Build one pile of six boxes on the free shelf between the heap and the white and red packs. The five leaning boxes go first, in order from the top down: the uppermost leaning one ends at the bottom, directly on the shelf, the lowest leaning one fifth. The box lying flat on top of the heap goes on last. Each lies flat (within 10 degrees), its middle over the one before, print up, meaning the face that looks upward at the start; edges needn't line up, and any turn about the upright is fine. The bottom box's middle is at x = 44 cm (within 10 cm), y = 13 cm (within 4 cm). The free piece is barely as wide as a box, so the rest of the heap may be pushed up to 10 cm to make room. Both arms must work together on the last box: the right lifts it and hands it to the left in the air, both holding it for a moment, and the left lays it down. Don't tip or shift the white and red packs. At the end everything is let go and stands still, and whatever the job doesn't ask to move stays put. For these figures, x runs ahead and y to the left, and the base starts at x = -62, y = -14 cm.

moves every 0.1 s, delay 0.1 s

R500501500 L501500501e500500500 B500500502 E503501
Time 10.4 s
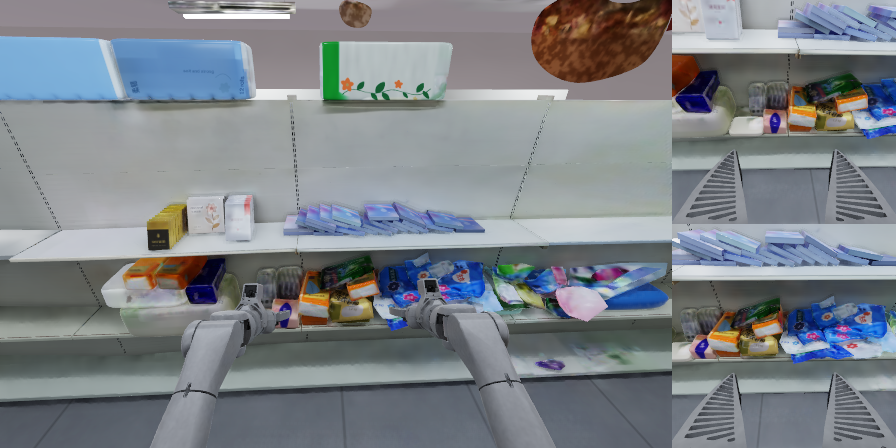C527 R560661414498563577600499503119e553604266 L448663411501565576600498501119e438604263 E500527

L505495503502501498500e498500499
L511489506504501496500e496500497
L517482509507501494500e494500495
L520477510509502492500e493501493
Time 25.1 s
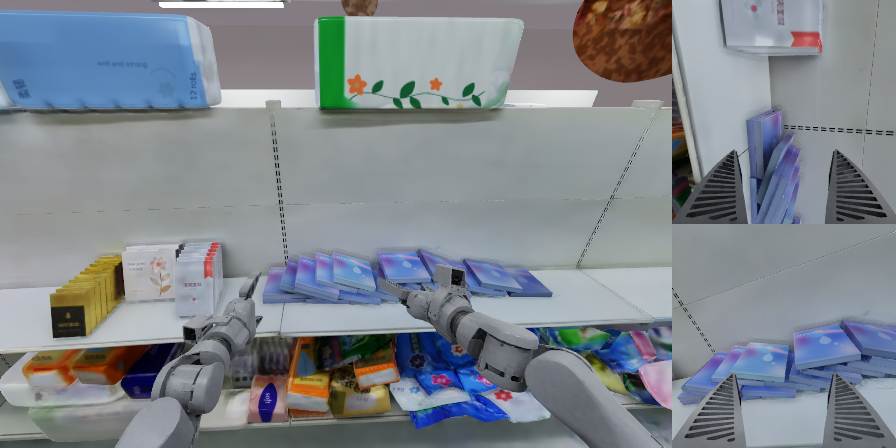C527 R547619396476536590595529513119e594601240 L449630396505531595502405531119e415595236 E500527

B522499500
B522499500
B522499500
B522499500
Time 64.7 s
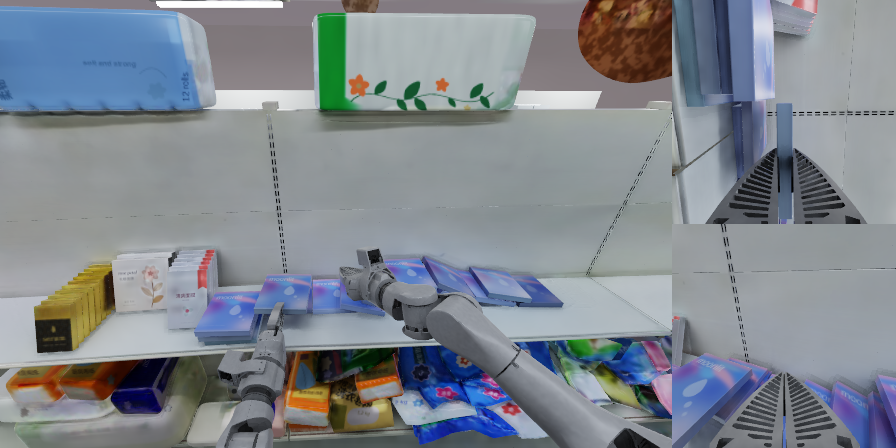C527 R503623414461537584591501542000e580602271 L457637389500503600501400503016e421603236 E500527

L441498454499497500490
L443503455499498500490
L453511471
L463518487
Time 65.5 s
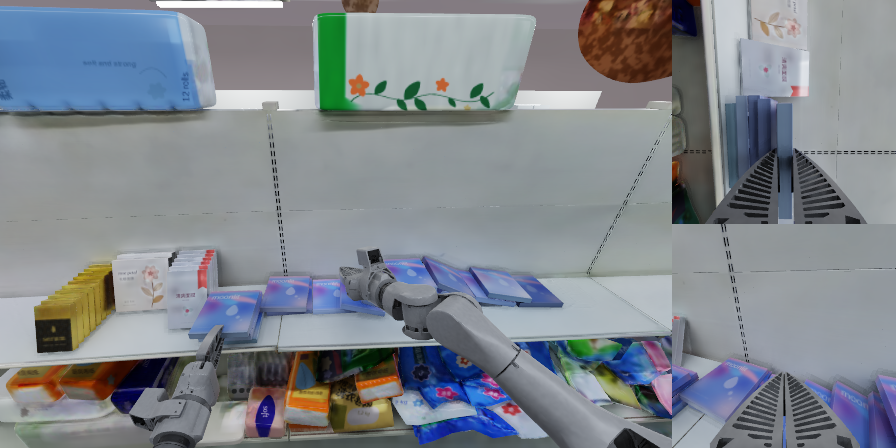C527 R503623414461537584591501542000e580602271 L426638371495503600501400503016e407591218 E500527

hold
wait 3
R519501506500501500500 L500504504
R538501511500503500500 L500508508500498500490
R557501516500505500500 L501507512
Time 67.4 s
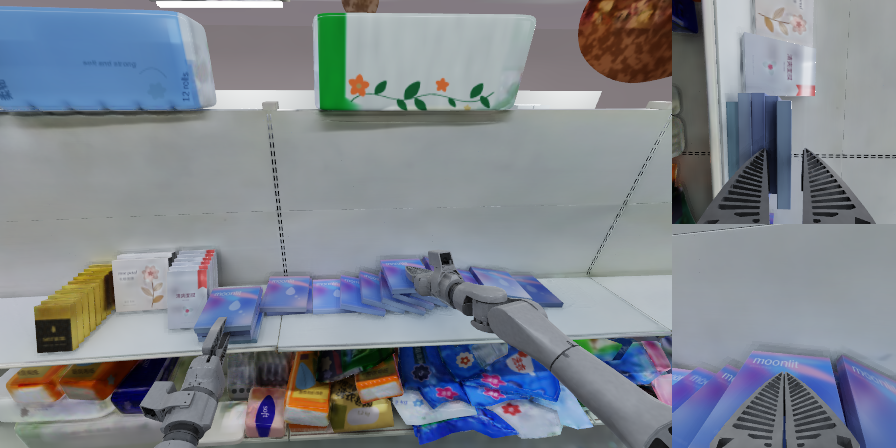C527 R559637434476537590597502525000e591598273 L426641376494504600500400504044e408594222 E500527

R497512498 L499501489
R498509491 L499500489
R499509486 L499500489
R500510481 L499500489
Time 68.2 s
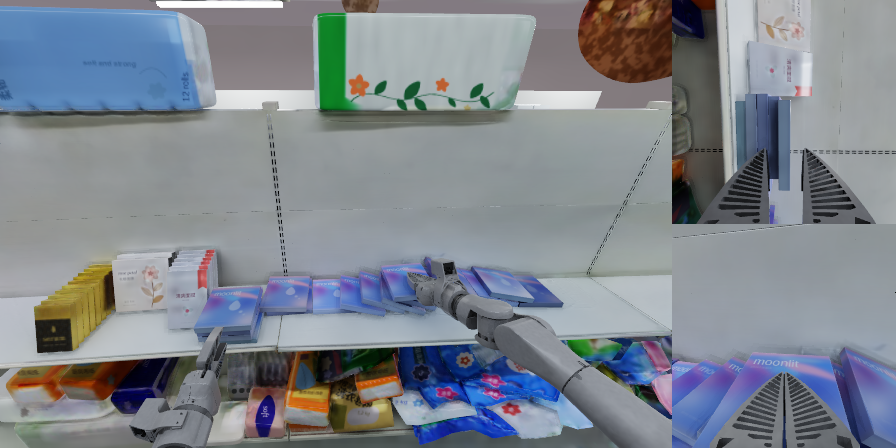C527 R559639426476535590597501525000e594599265 L427640367493503600501400504044e409591216 E500527

R500511477 L515498492
R500510481 L516498493
R500510486 L515497493
R501497489 L515496494
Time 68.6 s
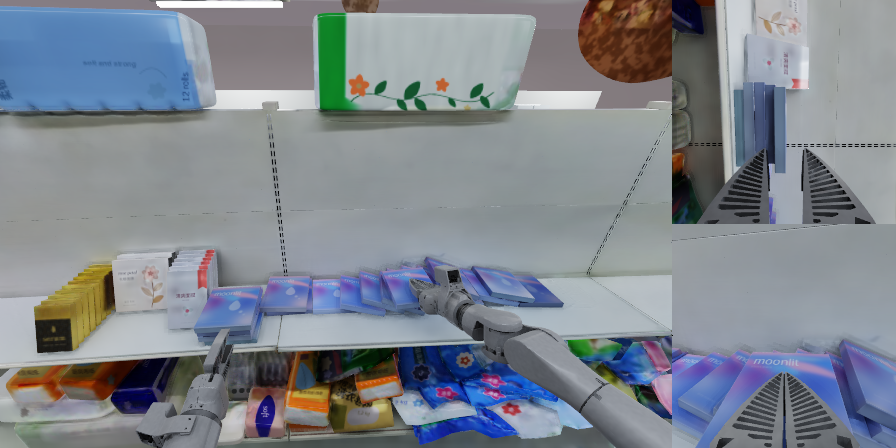C527 R559639419476535590597501526000e597599259 L434638364494503600501400503044e411592214 E500527

R501484490 L516497495
R503475489497500506514 L516497496500501500500
R505473487497501513506 L516496497
R509487483494503525507 L516495498500502501500
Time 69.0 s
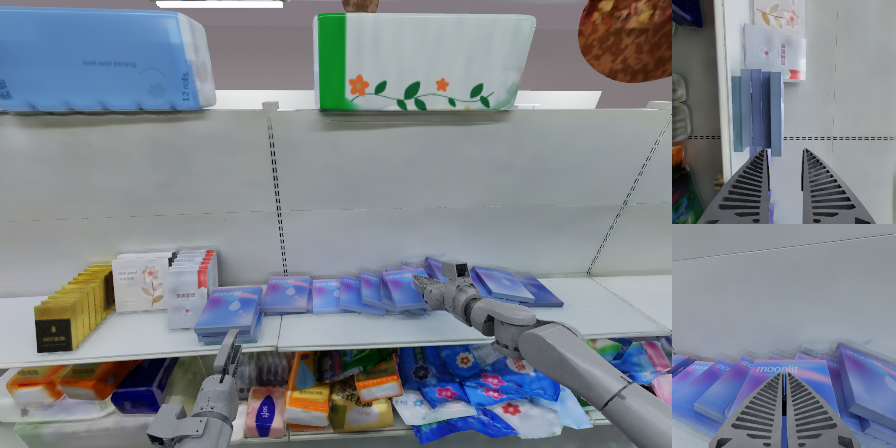C527 R561629416473536590596511524007e599598255 L440636363495503600501400503044e413592213 E500527

R511502479491504535500 L516495499
R514510478490504539507 L516496500499502500500
R513511478490504539506 L516495501500502500500
R514510479490505539509 L517494503500503500500
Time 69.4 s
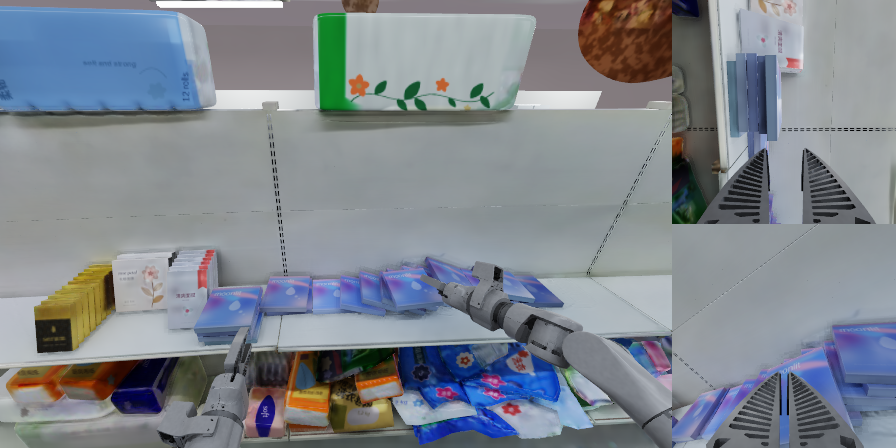C527 R566627409462530587581556517009e599598250 L446635363497503600501400503044e414593213 E500527

R514510479490505539506 L517494504
R514510479490505539508 L517492505500503500500
R514509480490505540506 L516493505501503500500
R514508480491505540509 L517493505501503501500
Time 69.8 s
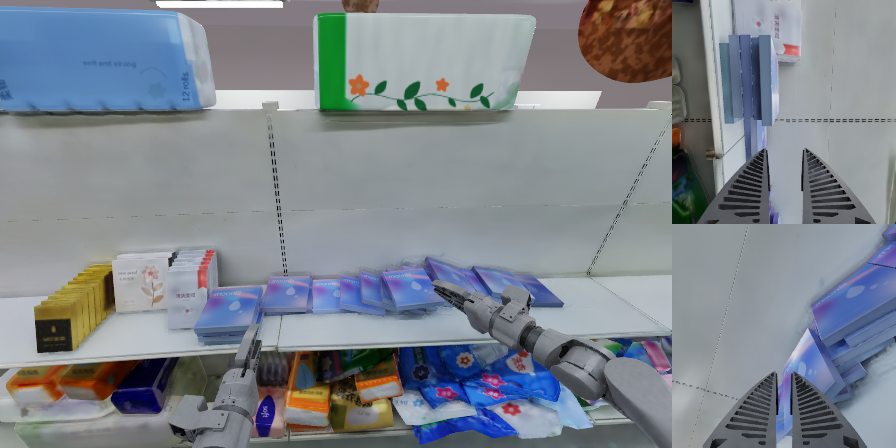C527 R572628402454517587539592502018e595601247 L452632364501503600501400503044e414594214 E500527

R515509481491505540507 L519494505500504500500
R515521485495504530515 L518493505500504500500
R514530489500503520513 L519492505500504500500
R508534499504501501515 L519493505500504500500
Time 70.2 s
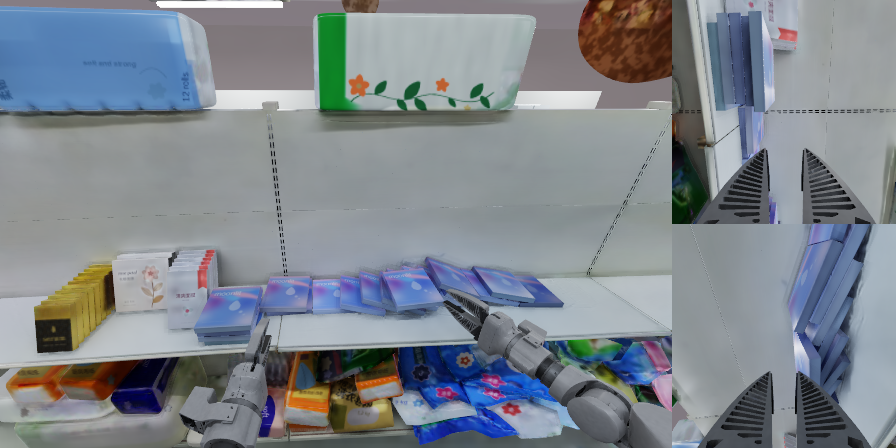C527 R579634394454502589491599493033e591603249 L458630366505503600501400503044e414594215 E500527

R505533507508501486510 L519493505501503500500
R506515510506501489505 L519493505501503500500
R504503507502501497500 L518494505500503500500
R501499503 L518493505500504500500
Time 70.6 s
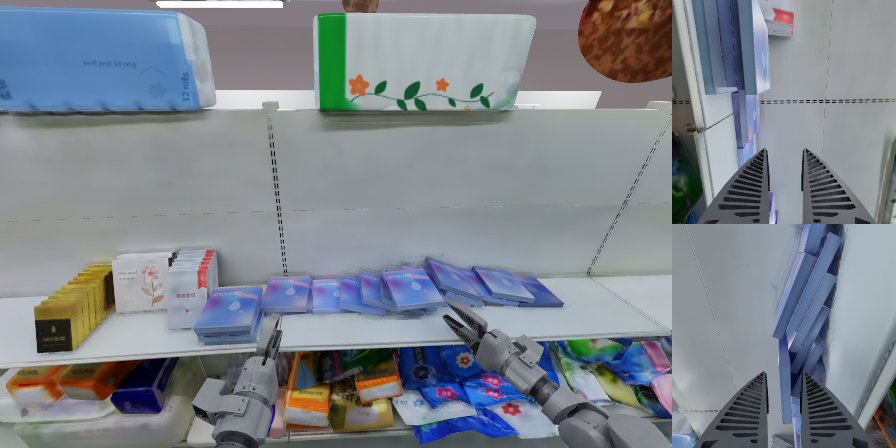C527 R581644395455500589499600500044e590603255 L464628367509503600501400503044e414595217 E500527

L519492505500504500500
R499501502 L513495503
R499501502 L507497502
L504499501
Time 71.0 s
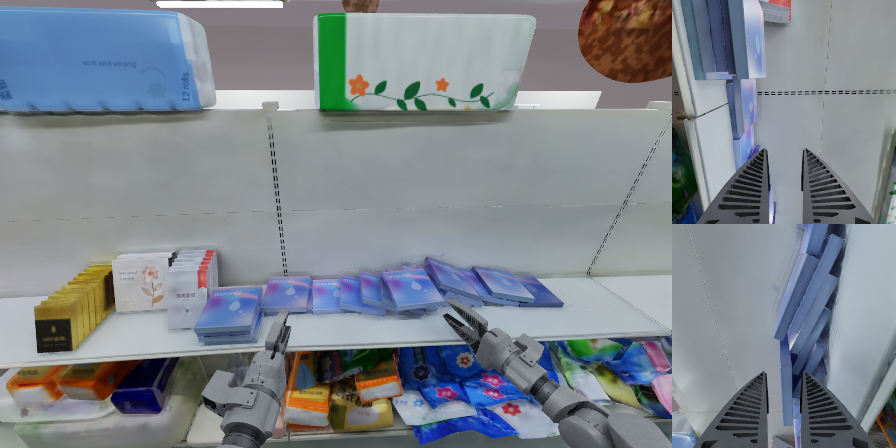C527 R581643395455500589499600500044e590603256 L469626369512503599501400503044e414596219 E500527

L503499500
L503500500
L503500500
L503500500
hold
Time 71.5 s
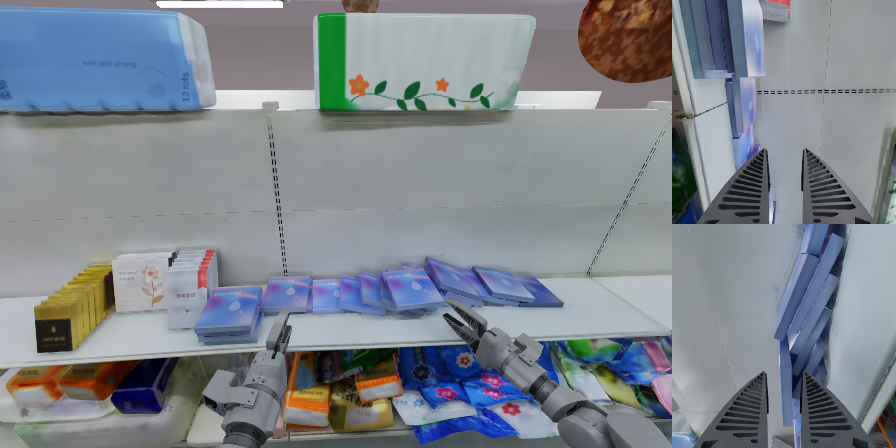C527 R581644395455500589500600500044e590603256 L470626369513503599502400503044e414596219 E500527

hold
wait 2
R493501511500499498500
R486502522500498497500
R484500529500498497500
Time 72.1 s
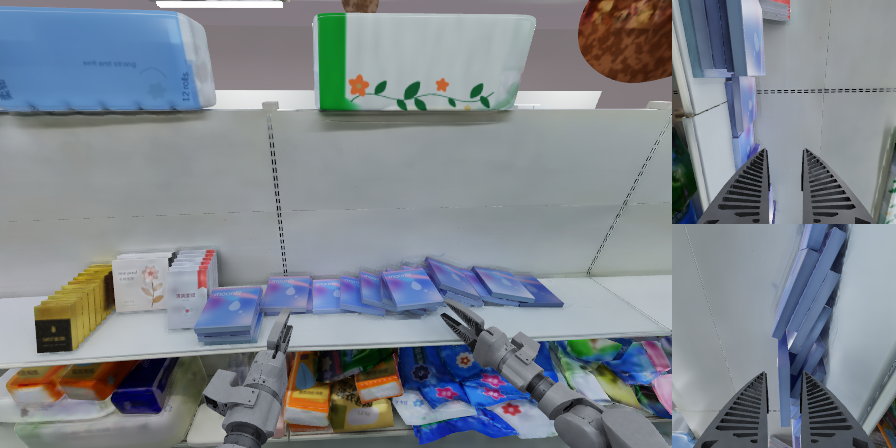C527 R579644398454501589501600500044e589602258 L470626369513503599501400503044e414596219 E500527

R485500530501499497500
R492499519501499498478
R498496509501500500478
R501498502500500500468
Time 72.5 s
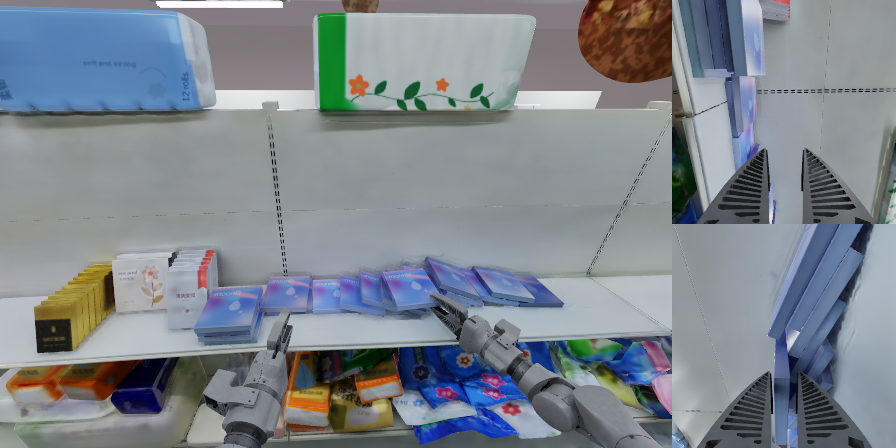C527 R574645406453502588504600501026e587602266 L470626369513503599501400503044e414596219 E500527

R500500501499500500479
R497489495500500500482
R496479489500500501483
R476477483499502501483
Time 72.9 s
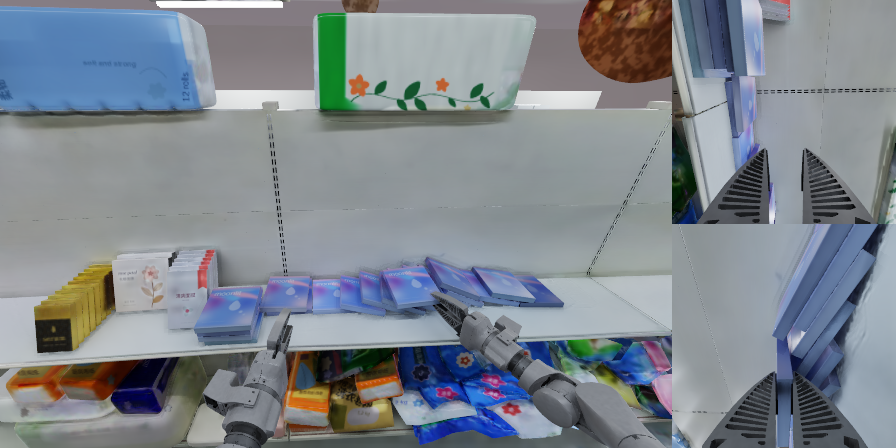C527 R574640405453501588505600501018e585603260 L470626369513503599501400503044e414596219 E500527

R458478481498504501490
R444479479498506502490
R441481481498507503490
R439483483498507503490
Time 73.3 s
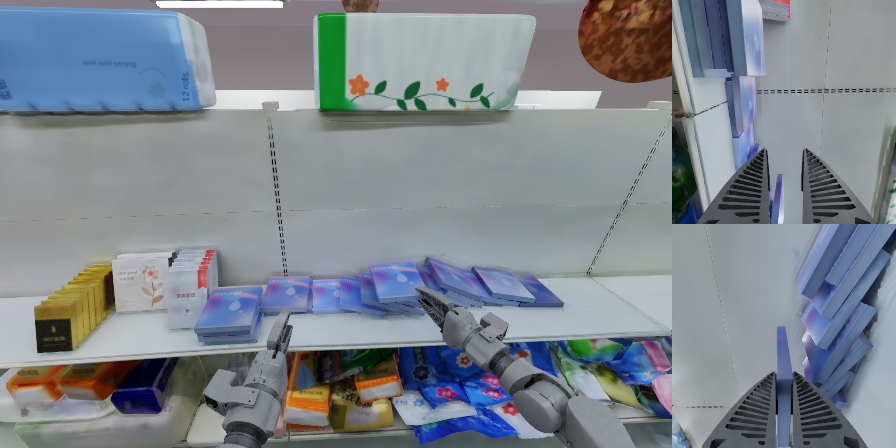C527 R557632400458503591504600499018e577607244 L470626369513503599501400503044e414596219 E500527

R438487484499506502490
R440490487499505502490
R441494488499503502490
R442496490 L504501503
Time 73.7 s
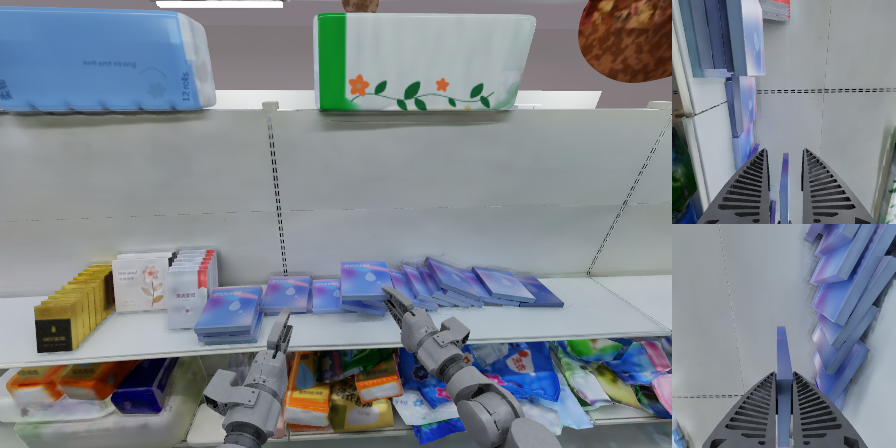C527 R531627394464504593503600497018e559607231 L470626369513503599501400503044e415596219 E500527

R442499490 L509501506
R442500491 L510502508
R443500491 L508501509
R452501493 L507501509
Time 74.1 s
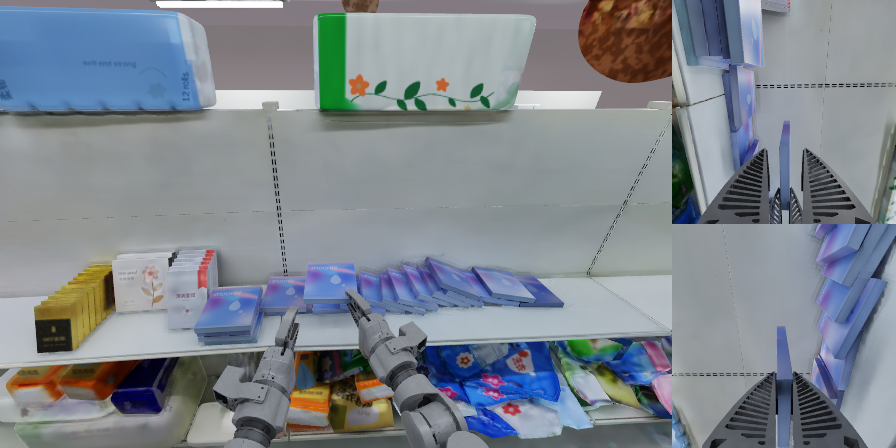C527 R506626390464504593502600497018e546605227 L474625371514503599501400502044e417598221 E500527

R460501494 L507502509
R480501497 L502502506
R495501499e500500499 L498502503
R502501500 L496502501
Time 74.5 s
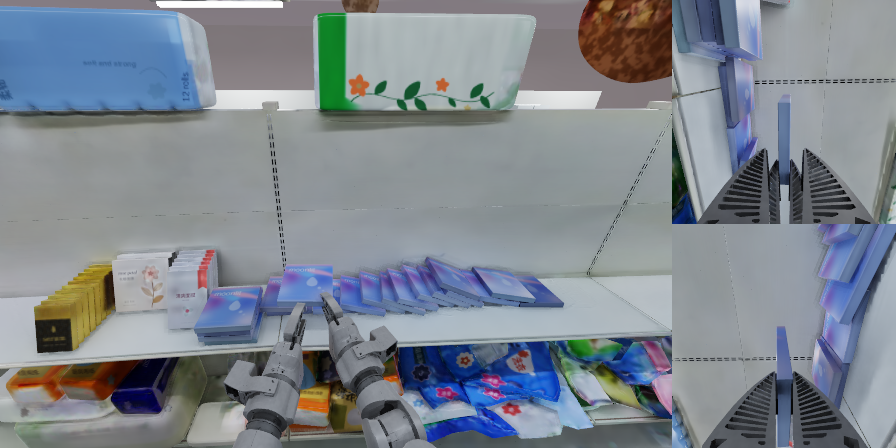C527 R493626387465504594502600497018e539602226 L478625373514502599501400502044e420600224 E500527

L496502501
L496502501
L496502501
L497502500
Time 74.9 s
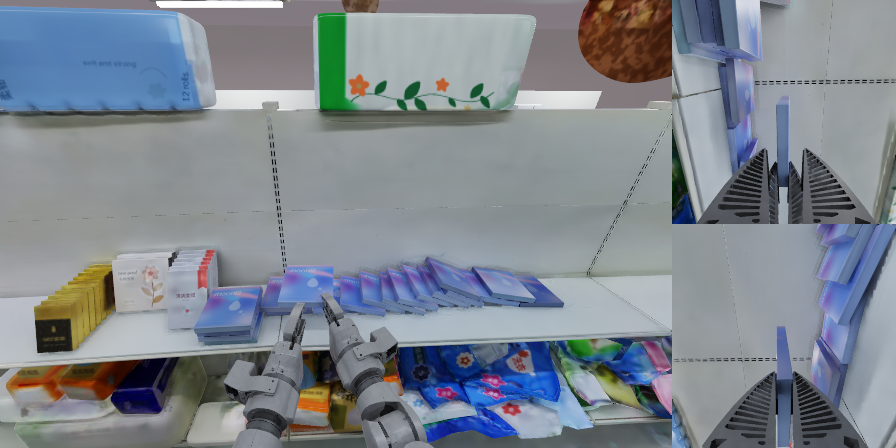C527 R493627387465504594502600497018e540602226 L477625373513503599501400502044e420600224 E500527

L498501500
hold
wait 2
L501501512501500500500
L503502525502499500500
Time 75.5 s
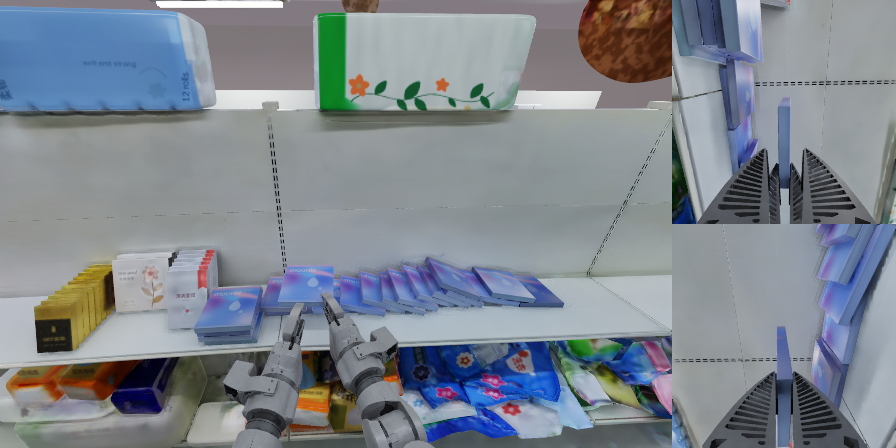C527 R493627387465504594502600497018e540602226 L477626374513503599502400502044e420601225 E500527

L506500532
L509499533502499500500
L507499521501500500485
L505498509501500499485
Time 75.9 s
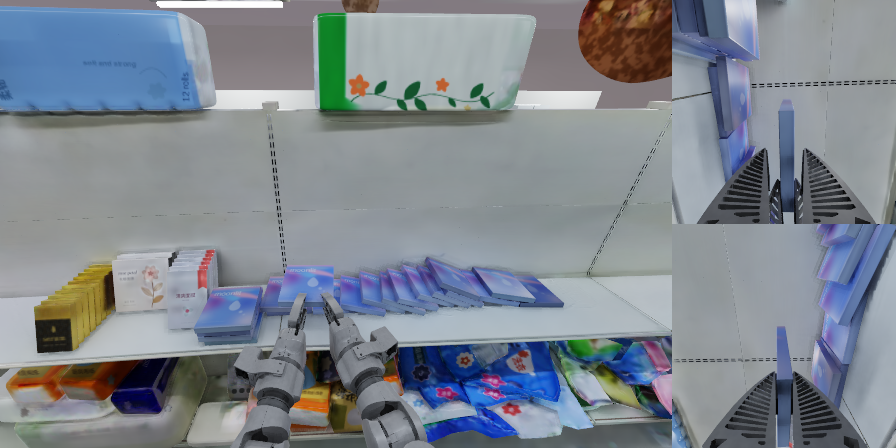C527 R493627387465504594502600497018e540602226 L477627384511500599503400500041e424604232 E500527

L503500502500500499492
L503500500
L503500500
L502500500
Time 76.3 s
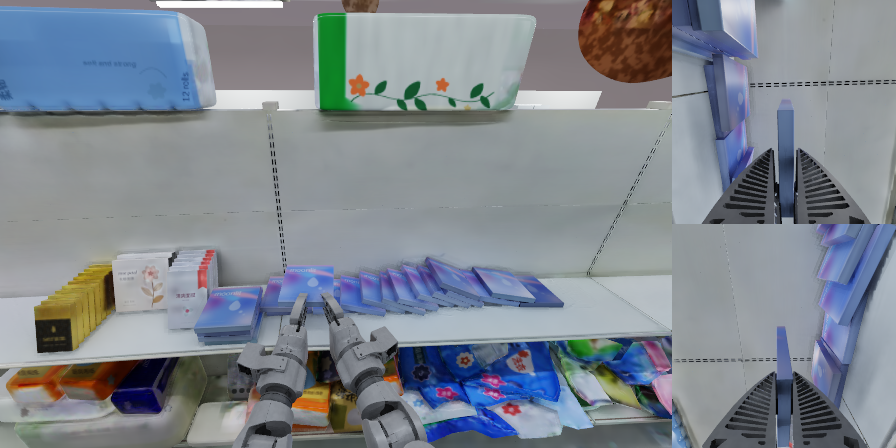C527 R493627387465504594502600497018e540602226 L478627386511500599502400500028e425604234 E500527

L502500500500501500486
L502500500500500500486
L501500500500500500493
hold
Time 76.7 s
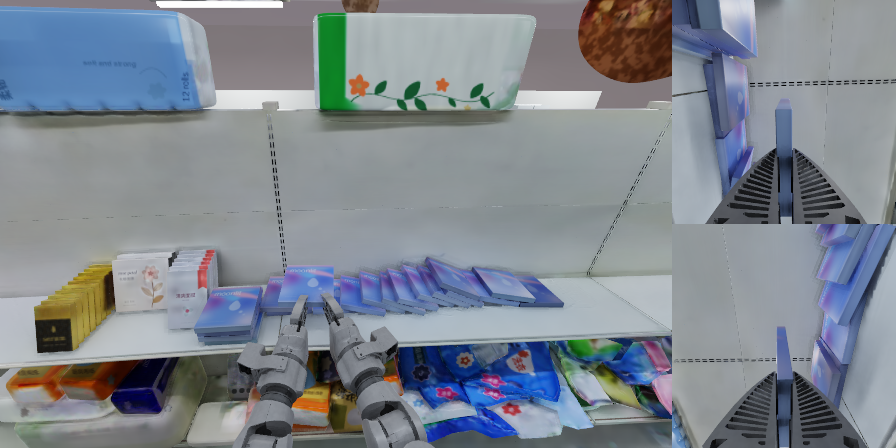C527 R493627387465504594502600496017e540603226 L478626386511500599502400500016e425604234 E500527

hold
hold
L501501500500500500484
L501501500500500500484
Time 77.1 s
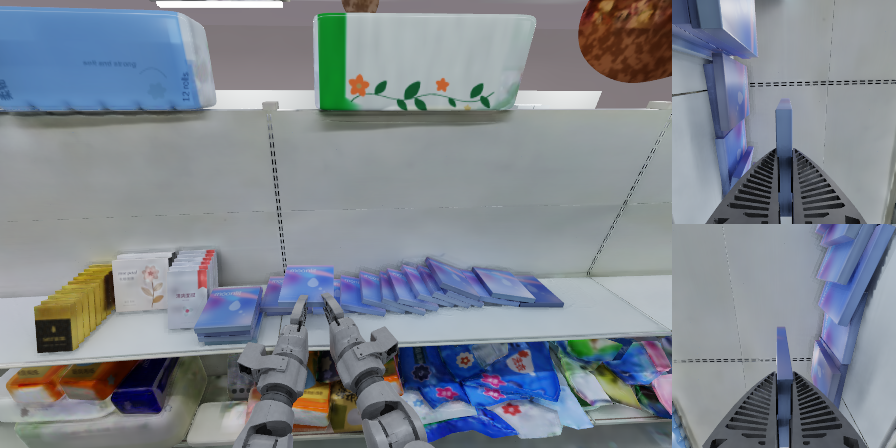C527 R493627387465504594502600496017e540603226 L478626386511500599502400500016e425604234 E500527

L501501500500500500485
L501501500
L500501500
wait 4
R500501500500500500514
R500501500500500500506
R500501500500500500528
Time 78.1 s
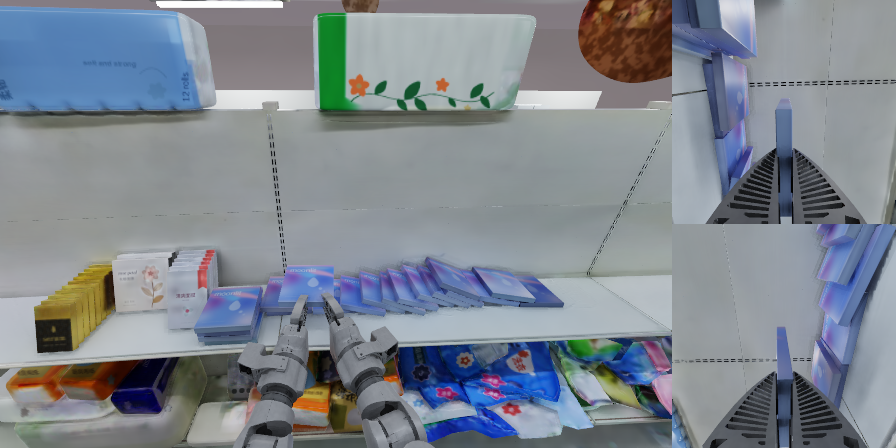C527 R493626387465503594502600497021e540603225 L478626386511500599502400500015e425604234 E500527

R500502500499500499521
R505502487499500499513e511500488
R509501475e515498477
R520505468 L485500495499499500490
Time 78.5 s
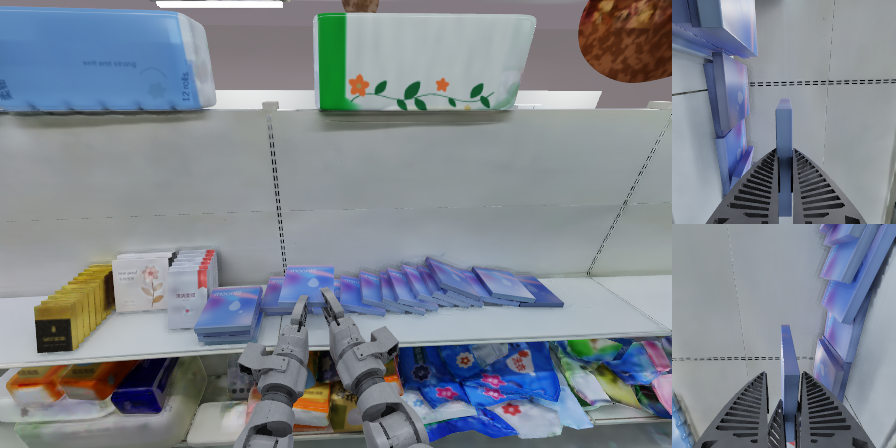C527 R494625383465503594502600497044e543602221 L478626386511500599502400500015e423603233 E500527

R525504467 L470499490498498500490
R532505471 L449500483498498499490
R534505475 L440503477498499499490
R533505478 L436504474
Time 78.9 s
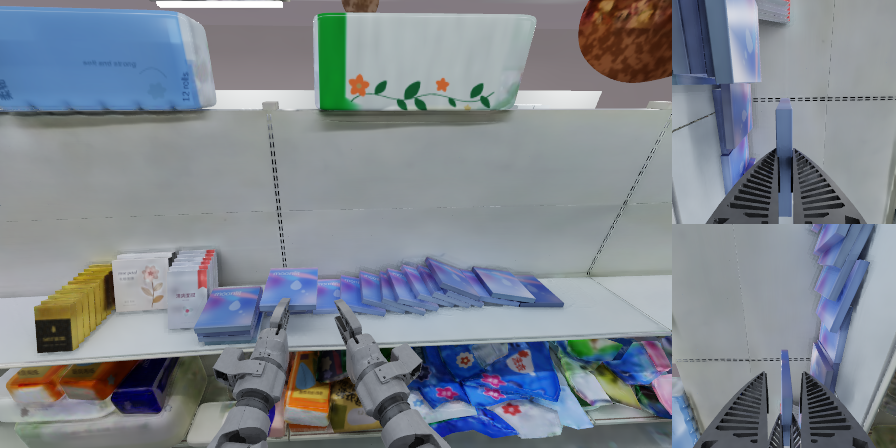C527 R504625374465503594502600497044e549600212 L463626381508502600501400502015e417599228 E500527

R530504479 L438506474498500500490
R517504487 L439508476
R506504494 L442510477
R502503498 L454517486
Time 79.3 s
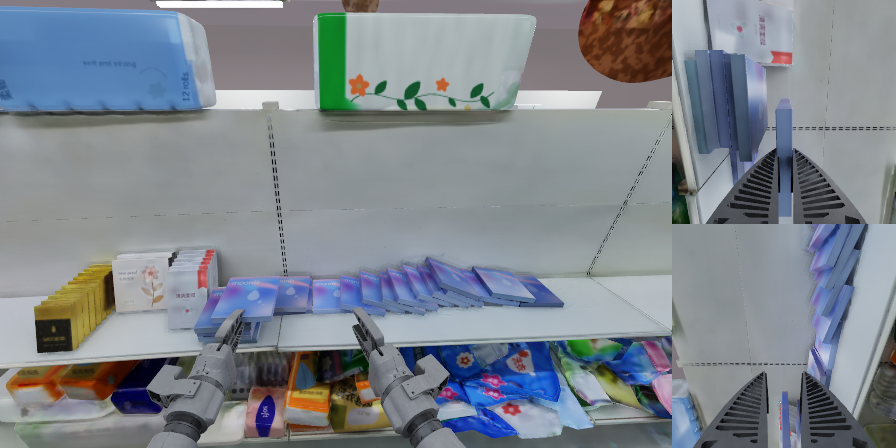C527 R512625368465504594502600497044e555598206 L434627371507502600501400502015e403587218 E500527

R502503499 L466524495
R502503499 L482515500
R502503499 L492502502
R502502499 L498496502
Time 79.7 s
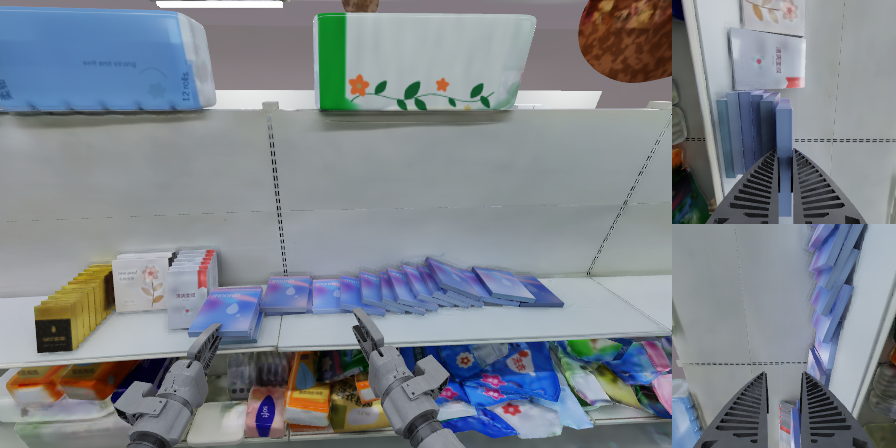C527 R513625368465504594502600497044e555598206 L426634370508504600501400504015e399583217 E500527

R501502500 L498496502
L498497502
L498497502
L498497502
L499499501
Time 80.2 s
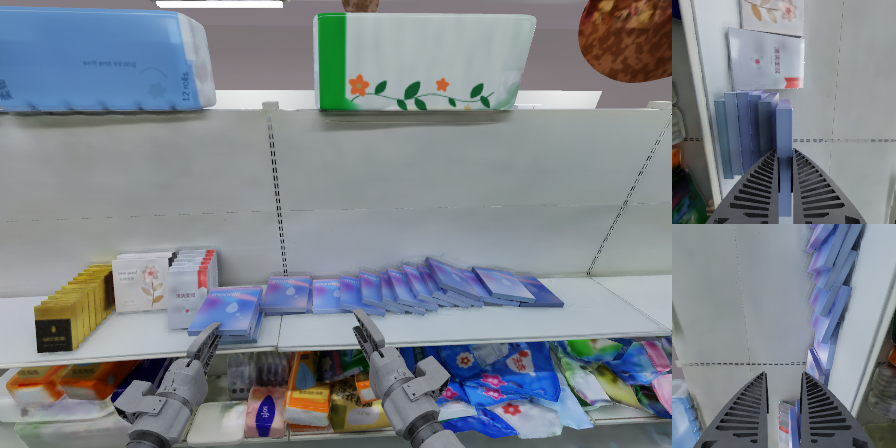C527 R513626368465504594502600496044e555598206 L426634370508504600501400504015e399583217 E500527

hold
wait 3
L499504504500499500490
L497508508501498500490
L498507512
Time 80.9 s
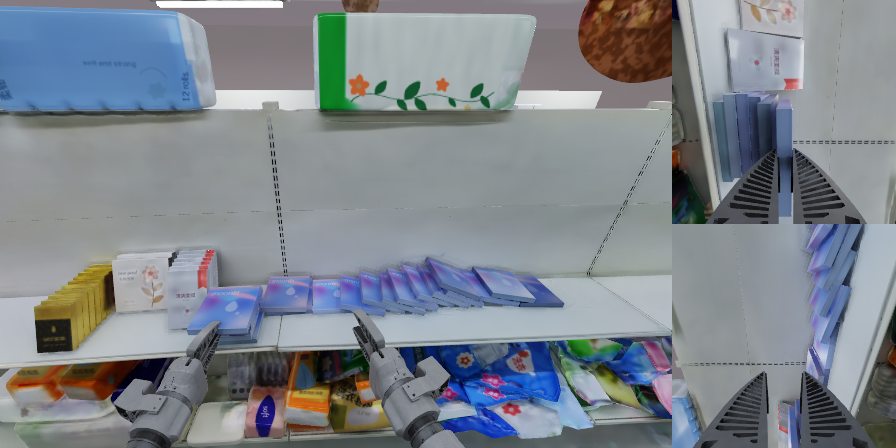C527 R513626368465504594502600496044e555598206 L425634371507503600501400503015e399584218 E500527

L497504516500498501490
L499501518
L499501518
L499502511500500501514
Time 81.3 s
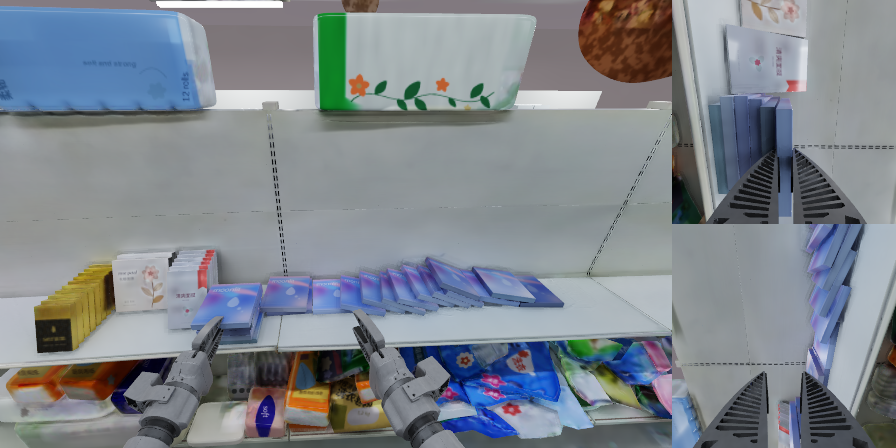C527 R513626368465504594502600496044e555598206 L424635377505503600501400503016e401587222 E500527

L499502504500500501508
L501503500500500501528
L501504498499500501523
L502506485498500500515
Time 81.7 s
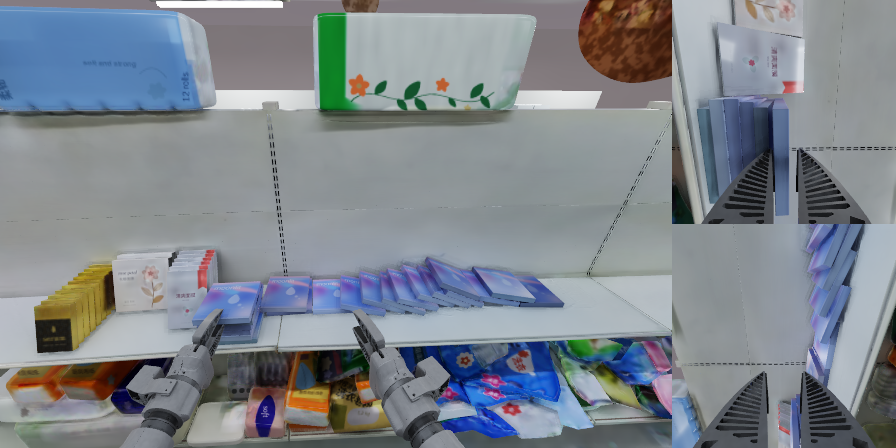C527 R513626368465504594502600496044e555598206 L424634379505501600501400501034e401587223 E500527

L502509471498500500506
L501510458498500501511
L500502455499500501509
L500500455498500501523
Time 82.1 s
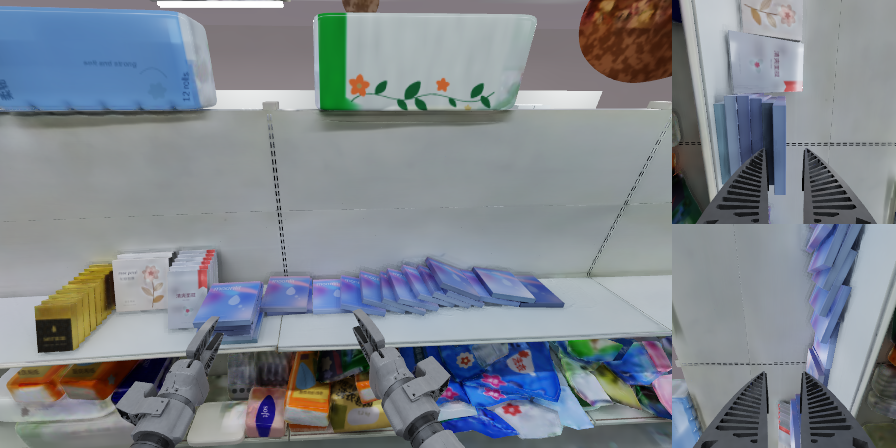C527 R513626368465504594502600496044e555598206 L425634369505501600501400501049e400584216 E500527

L500498457498500501519
L500500473499500501511
L500503488
L499502497
